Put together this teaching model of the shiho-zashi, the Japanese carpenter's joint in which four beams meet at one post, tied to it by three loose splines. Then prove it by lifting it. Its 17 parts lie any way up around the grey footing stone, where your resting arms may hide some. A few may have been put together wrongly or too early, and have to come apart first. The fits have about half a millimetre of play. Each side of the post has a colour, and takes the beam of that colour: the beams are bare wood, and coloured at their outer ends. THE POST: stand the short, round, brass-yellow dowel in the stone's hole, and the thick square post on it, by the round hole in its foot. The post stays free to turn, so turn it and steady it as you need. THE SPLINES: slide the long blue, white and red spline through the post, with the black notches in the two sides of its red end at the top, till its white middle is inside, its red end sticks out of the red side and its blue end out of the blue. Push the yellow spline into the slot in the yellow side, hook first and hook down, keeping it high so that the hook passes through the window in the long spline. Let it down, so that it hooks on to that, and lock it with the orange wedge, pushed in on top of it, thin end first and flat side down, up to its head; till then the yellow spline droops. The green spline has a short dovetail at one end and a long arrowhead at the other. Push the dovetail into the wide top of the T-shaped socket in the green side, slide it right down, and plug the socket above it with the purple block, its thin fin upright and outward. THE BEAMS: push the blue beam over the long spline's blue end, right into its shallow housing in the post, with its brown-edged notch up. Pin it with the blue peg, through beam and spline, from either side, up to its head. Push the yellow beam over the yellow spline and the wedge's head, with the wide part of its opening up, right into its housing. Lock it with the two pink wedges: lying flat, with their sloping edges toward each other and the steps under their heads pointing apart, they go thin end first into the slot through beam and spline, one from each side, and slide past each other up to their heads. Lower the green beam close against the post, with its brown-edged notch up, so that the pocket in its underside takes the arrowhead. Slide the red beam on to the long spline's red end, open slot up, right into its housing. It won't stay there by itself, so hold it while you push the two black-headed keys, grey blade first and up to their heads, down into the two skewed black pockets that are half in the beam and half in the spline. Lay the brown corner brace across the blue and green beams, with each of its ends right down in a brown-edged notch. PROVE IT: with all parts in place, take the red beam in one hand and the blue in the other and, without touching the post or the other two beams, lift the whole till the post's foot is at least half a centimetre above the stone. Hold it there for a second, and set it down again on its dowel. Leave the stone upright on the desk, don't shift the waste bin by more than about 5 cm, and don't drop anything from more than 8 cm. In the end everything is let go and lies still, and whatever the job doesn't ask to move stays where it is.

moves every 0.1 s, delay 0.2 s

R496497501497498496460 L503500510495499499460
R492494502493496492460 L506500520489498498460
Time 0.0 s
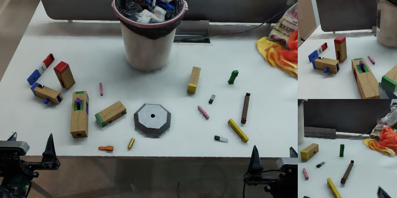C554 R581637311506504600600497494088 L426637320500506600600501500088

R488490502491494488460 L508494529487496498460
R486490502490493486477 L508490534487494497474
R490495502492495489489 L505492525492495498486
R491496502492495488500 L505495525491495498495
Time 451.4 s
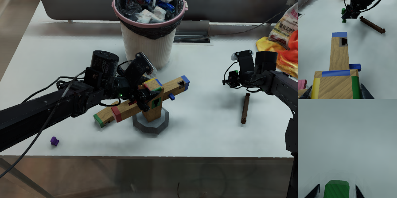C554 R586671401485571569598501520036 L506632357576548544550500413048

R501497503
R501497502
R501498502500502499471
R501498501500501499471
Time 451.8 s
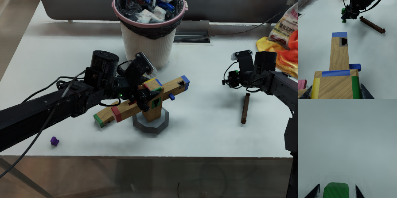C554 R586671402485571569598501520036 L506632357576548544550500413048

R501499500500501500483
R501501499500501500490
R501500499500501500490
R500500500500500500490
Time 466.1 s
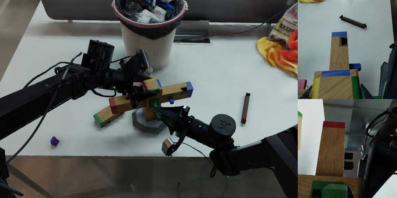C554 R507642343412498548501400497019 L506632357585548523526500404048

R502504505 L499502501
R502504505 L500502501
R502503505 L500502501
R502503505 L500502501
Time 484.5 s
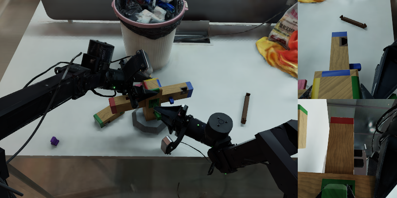C554 R507646346413500549500400500019 L506632357585548523526501404048

L500502501
L500502501
L500502501
L500502501
L500502501
L500502501
L500502501
L500502501
R500502500 L500502501
R500504500 L500502501
R500506500 L500502501
R500507500 L500502501
R500509500 L500502501
R500511500 L500502501
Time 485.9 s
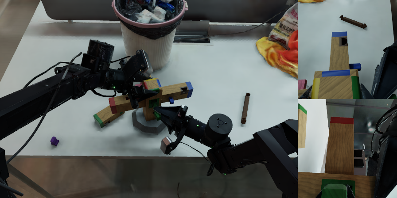C554 R506646346413499549500400498019 L506632357585548523526501404048

R500511500 L500502501
R500510500497500499490 L500502501
R500510500497500499490 L500502501
R500510500496500498490 L500502501
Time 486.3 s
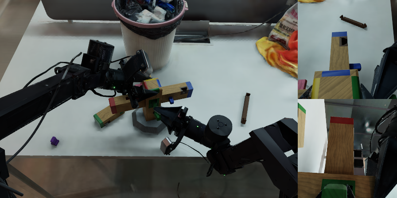C554 R506646346413497549501400496019 L506632358585548523526501404048

R500510500496500498490 L500502501
R500510500496500498490 L500502501
R500510500496500498490 L500502501
R500510500496500498490 L500502501
R500509500496500499490 L500502501
R500508500497500499490 L500502501
R500509500497500499490 L500502501
R500509500497500499490 L500502501
R500509500496500499490 L500502501
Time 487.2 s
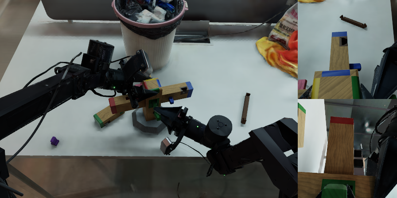C554 R506646346413497549501400495019 L506632358585548523526500404048

R500509500496500498490 L500502501
R500508500496500498490 L500502501
R500508500496500499490 L500502501
R500508500496500499490 L500502501
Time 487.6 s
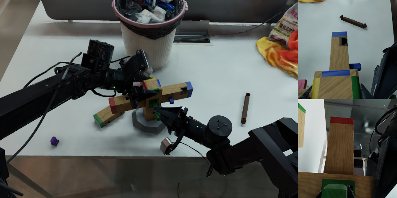C554 R506646346413496549501400495019 L506632358585548523526500404048

R500508500496500499490 L500502501
R500509499496500499490 L500502501
R500509499496500499490 L500502501
R500508498496500499490 L500502501
R500508498496500499490 L500502501
R500508498497500499490 L500502501
R500504498 L500502501
R500500499 L500502501
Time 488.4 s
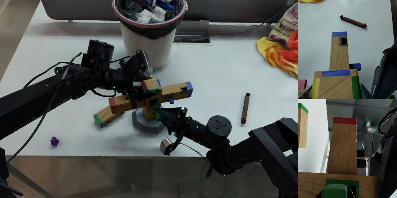C554 R506648346413499549500400498018 L506632358585548523526501404048

R500500500 L500502501
R501500501 L500502501
R501500502 L500502501
R501500502 L500502501
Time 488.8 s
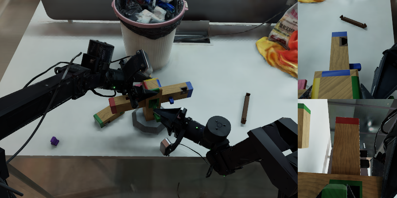C554 R506648346413499549500400498018 L506632358585548523526501404048

R501500502 L500502501
L500502501
R501500502 L500502501
R501500501 L500502501
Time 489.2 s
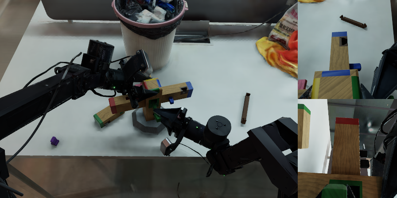C554 R506648346413499549500400498018 L506632358585548523526501404048

R500500500 L500502501
L500502501
L500502501
L500502501
L500502501
L500502501
L500502501
L500502501
L500502501
L500502501
L500502501
L500502501
L500502501
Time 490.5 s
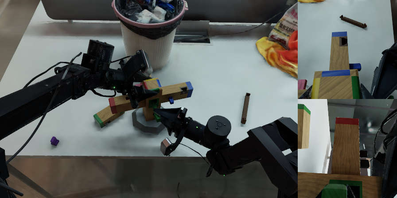C554 R506648346413499549500400498018 L506632358585548523526501404048

L500502501
L500502501
L500502501
R500499500 L500502501
R500498500 L500502501
R500499500500500500528 L500502501
R500499500501499500528 L500502501
R499496499502499501520 L500502501
R499488499505499502500 L500502501
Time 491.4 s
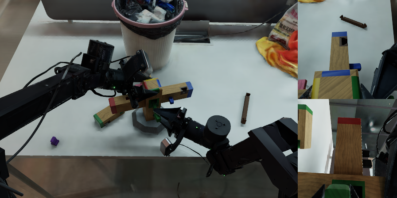C554 R506650346413502549499400502034 L506632358585548523526501404048

R499488499505499502500 L500502501
R499491499504499501500 L500502501
R499493499503499501500 L500502501
R500495499 L500502501
